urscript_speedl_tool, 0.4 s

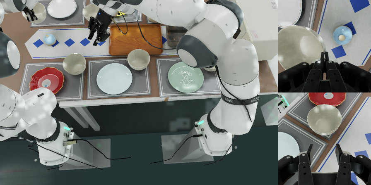R -231 789 641, -53 75 -40, -60 1 80, 46. L -535 763 765, -11 97 24, 30 26 -92, 3. Camera 931, 0 91 41, 100 0 0

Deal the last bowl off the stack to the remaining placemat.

speedl(in_tool([-0.001, 0.000, 0.001, 0.00, 0.00, 0.00]), a=5) # right
rq_move(120) # right
speedl(in_tool([-0.055, -0.114, 0.063, 0.00, 0.04, 0.13]), a=5) # left
rq_move(254) # left
